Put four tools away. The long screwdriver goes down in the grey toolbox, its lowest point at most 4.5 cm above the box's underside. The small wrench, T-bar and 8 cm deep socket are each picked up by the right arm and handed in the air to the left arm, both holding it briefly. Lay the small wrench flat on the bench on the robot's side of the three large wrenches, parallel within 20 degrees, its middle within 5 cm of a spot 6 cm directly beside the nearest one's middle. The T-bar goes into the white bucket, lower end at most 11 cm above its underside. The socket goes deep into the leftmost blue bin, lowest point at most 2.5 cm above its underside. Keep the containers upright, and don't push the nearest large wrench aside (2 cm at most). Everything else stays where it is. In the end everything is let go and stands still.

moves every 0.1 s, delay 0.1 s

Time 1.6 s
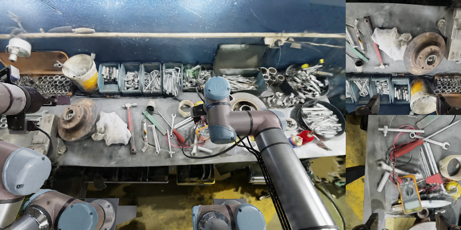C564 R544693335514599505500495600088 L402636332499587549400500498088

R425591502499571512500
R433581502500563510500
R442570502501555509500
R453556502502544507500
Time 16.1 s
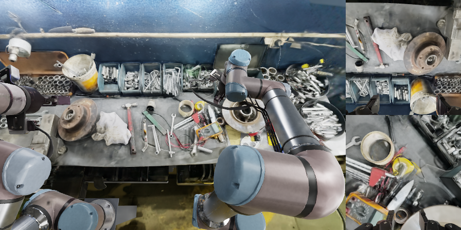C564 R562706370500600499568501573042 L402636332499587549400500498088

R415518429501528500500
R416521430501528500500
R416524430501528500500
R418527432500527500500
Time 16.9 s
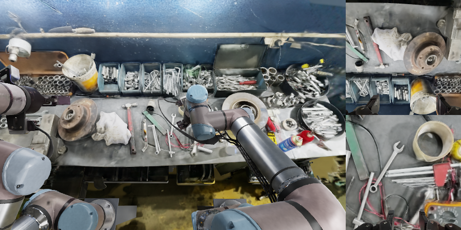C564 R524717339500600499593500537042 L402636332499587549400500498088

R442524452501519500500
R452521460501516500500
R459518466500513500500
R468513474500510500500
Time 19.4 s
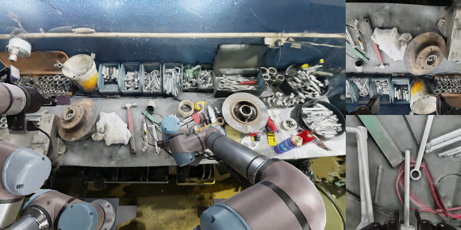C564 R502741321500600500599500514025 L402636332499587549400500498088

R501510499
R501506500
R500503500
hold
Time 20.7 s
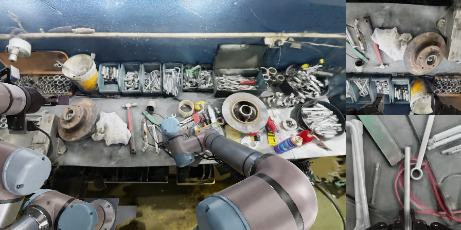C564 R502743321500600499599500514010 L402636332499587549400500498068

R500499500501500500491 L500500500500500500476
R500490500501500500491 L502503502498497498488
R500481500500500500491 L504506504495494495488
R499460500 L508512508490486490500
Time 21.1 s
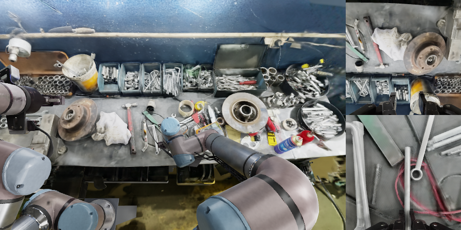C564 R502742321500600500599500514009 L403637332499587549400500497037

R499441501500499500491 L512517511486480486500
R491423508502491502491 L516523515481473481500
R483412514503482504491 L519528518478468477500
R470416525506468507491 L522532520475464475500
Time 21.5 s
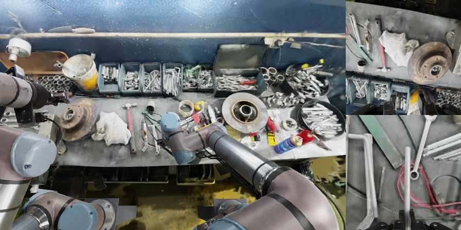C564 R501730322500600500599500516009 L405641334502592540402510482036

R460423534507456509491 L523534521473462473500
R452440541509448510491 L524534522472460472500
R447453546510442511491 L525534523472460472500
R445465547511441512491 L525534523471459472500
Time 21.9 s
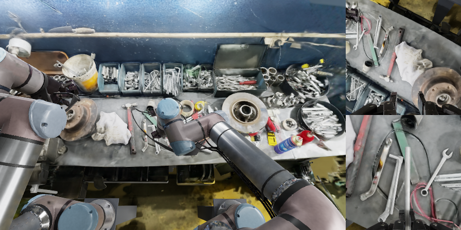C564 R493711329492600505588505547009 L411649339514597521416523450036

R444474548511440512491 L525534524471459472500
R446479546510443512491 L526535524471459472500
R450482544510446511491 L527536524472460472500
R455485539509452510491 L532541524472460472500
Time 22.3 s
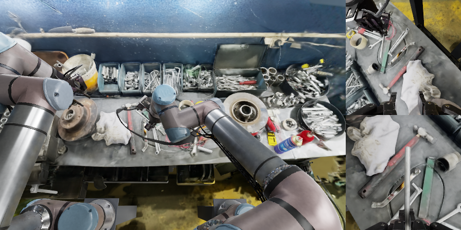C564 R479704340479598506555507583009 L417657345532595506445524420036

R460488535508457509491 L535545525472460471500
R466490529506464507491 L541553522474463474500
R472492525505469506491 L545558520476466476500
R478494519504476504491 L546558515481475482500
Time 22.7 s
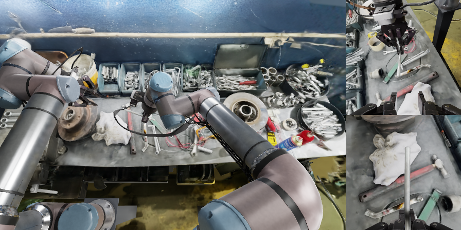C564 R468700350469595503517503599009 L427670351555584499483511402036

R483496515503481503491 L546557510486482487500
R489498510502488502491 L543552505492489492500
R493500506501493502491 L540547502495494495500
R497501503500496501491 L534540500498497497500
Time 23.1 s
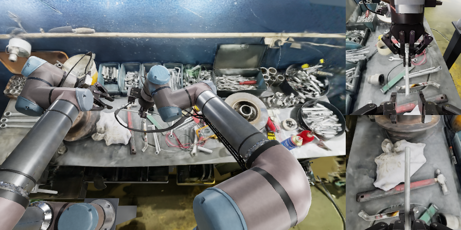C564 R465698353467594501503500600009 L436681354563578499497501400036

R499501502 L529534500
R500502501 L522527499
L517521499
L511514499
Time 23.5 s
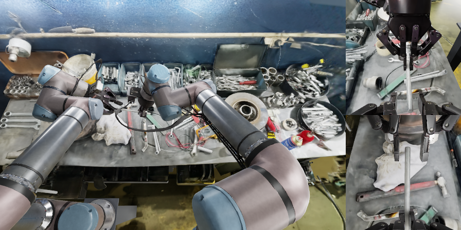C564 R464698353466594500500500600009 L443690354564576500499500400036

L507509500
L504505500
L503503500
L502502500
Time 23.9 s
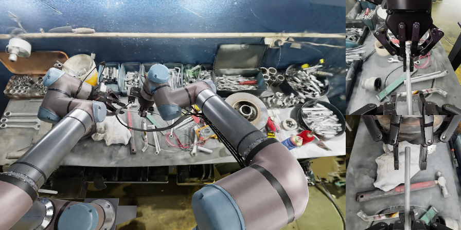C564 R464699353466594500500500600009 L445692354565576500499500400036

hold
hold
hold
hold
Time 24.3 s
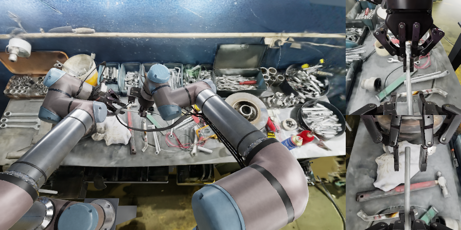C564 R464699353466594500500501600009 L446693354565576500499500400036

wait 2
L499499500500500500465
L499499500500500500465
L499500500500500500465
hold
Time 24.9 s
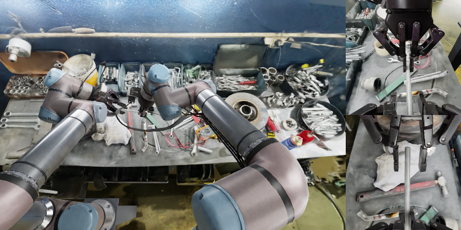C564 R464699353466594500500501600009 L446693354565576499499500400029

L500499500500500500478
L500499500500500501491
L500499500500500501491
L500499500500500501491
hold
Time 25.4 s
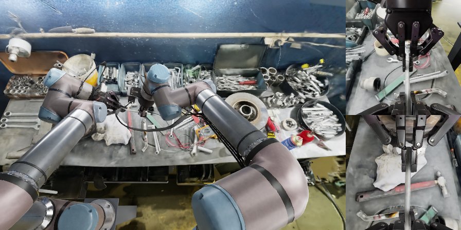C564 R464699354466594500500500600009 L446693354564576499499500400010

hold
hold
hold
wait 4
R500500500500500500537
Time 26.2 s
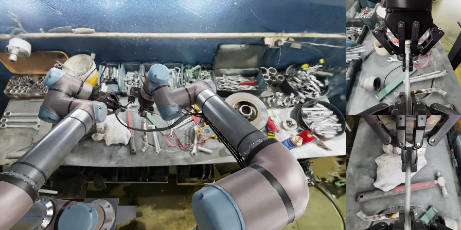C564 R464699354466594500500500600009 L446693354564577499499500400010

R500500500500500500537
R500500500500500500537
R500500500500500500537
R500500500500500500526
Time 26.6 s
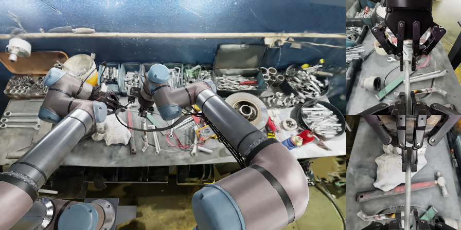C564 R464699354466594500500500600028 L446693354564577499499500400010

R500500500500500500511
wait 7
R501498500
R501496500
R506485499 L498500500
R511475499 L497500500
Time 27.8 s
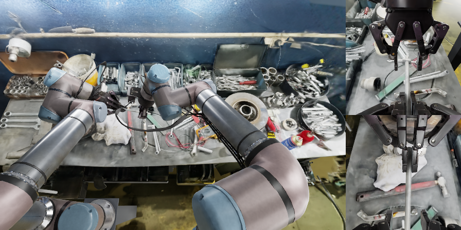C564 R464698353466594500500500600047 L446693354564577499499500400010

R528473494500502497500 L485496501
R543475489500504495500 L472491501
R559488481499505491500 L450484508501500501491
R571503474499507489500 L433477515502500502491
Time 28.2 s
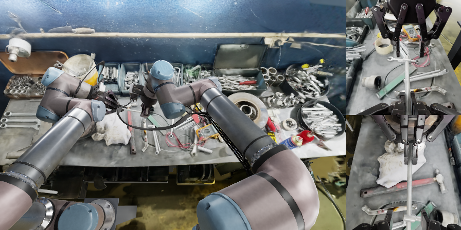C564 R470693352467595500501500600047 L443692354564577499499500400010

R578513470498508487500 L420472529503499505491
R582520468498508486500 L413471542504499508491
R584524466498508486500 L411470553506499510491
R584526466498508486500 L411469560506499511491
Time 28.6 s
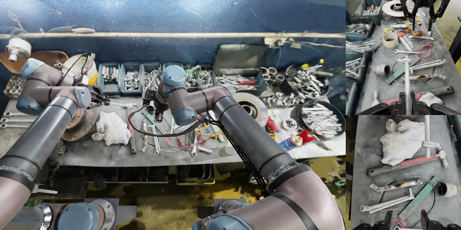C564 R488694345477597501507501600047 L426685360561579502500503400010

R584528465499508487500 L411469564507499512491
R584529465499508487500 L411469566507498513491
R583531466499508489500 L411469567507498513491
R582533466499508490500 L411469567507498513491
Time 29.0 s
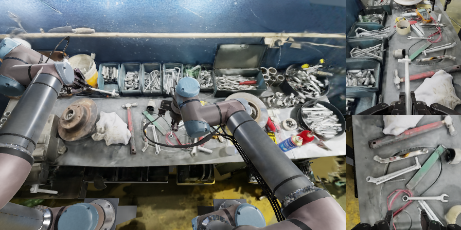C564 R508701337488599500514501599047 L404677376553584507500509400010

R581535467499508491500 L411471568507498514491
R580537467499508492500 L411472569508498515491
R575537469499508494500 L413476571507497519491
R571537470499508495500 L414479573507497523491
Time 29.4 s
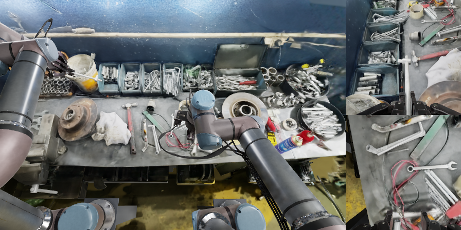C564 R528709329496600500521501598047 L383670392543589514500515401010

R564535473500507497500 L420485572506495527491
R558533476500506497500 L425490571506494529491
R551530479500505498500 L434495566505494530491
R545527481500505499500 L442498562505493530491
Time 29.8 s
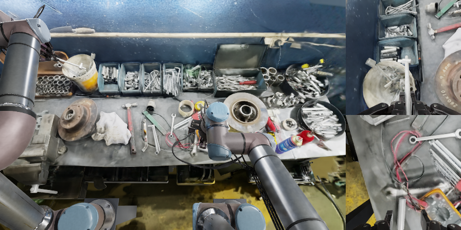C564 R544718322499600500527500596047 L364665410523595520500521402010

R538523484500504499500 L452500553504494527491
R532520487500504500500 L460501546503494525491
R525516490 L470502536502495520491
R520512493 L477503528502496516491
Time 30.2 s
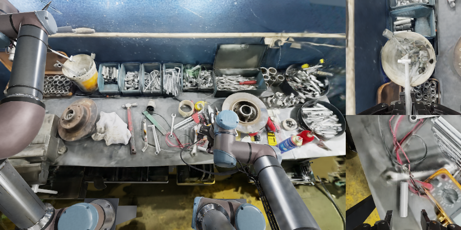C564 R553724318500600500530500595047 L351665423499597524500524403010

R513508495 L485503518501497510491
R508505497 L491503511501499506491
R504503499 L495502506500499503491
R502501500 L498502503
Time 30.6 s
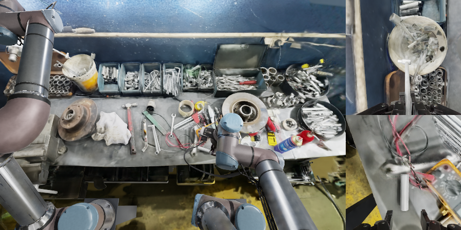C564 R557726317500600500531500595047 L347665428488596526500526403010

L499502502
L499503501
L499503500
L500502500
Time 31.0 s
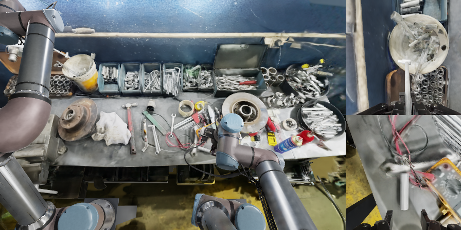C564 R557726317500600500531500595047 L347665429487596526500526403010

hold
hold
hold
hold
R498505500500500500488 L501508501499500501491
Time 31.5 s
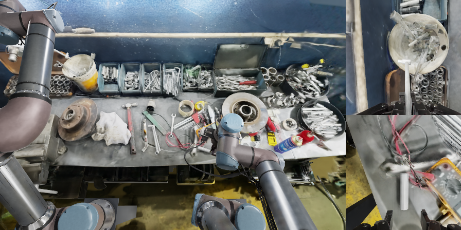C564 R557726317500600500531500595047 L347665429487596525500525403010

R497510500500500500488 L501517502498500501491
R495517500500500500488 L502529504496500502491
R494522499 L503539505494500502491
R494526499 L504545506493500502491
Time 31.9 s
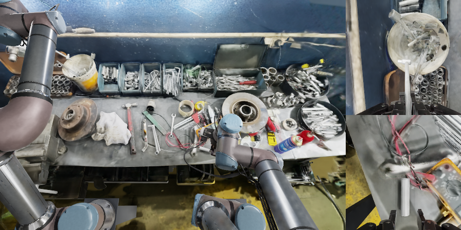C564 R557728317500600500531500595035 L347669429487596524500524403010

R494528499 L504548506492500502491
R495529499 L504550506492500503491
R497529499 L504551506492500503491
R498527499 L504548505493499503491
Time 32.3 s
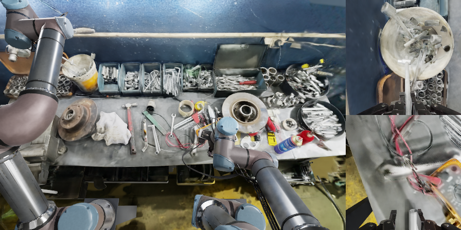C564 R555734317500600500531500595034 L348679431485597518499518402010

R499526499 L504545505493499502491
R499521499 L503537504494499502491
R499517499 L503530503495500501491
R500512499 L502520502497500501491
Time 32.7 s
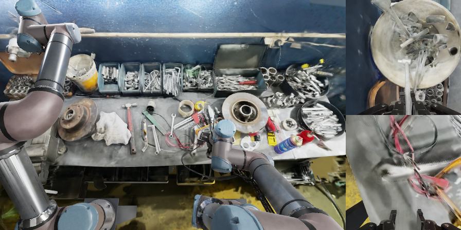C564 R555741317500600500531500595034 L349690432483598512499512401010

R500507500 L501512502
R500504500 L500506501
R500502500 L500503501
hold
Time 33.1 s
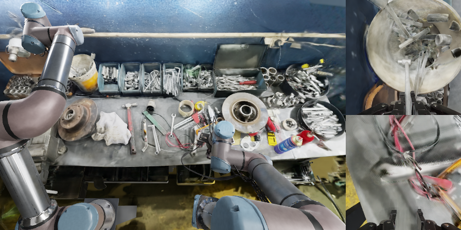C564 R555743317500600500531500595034 L349694433482598510499510401010

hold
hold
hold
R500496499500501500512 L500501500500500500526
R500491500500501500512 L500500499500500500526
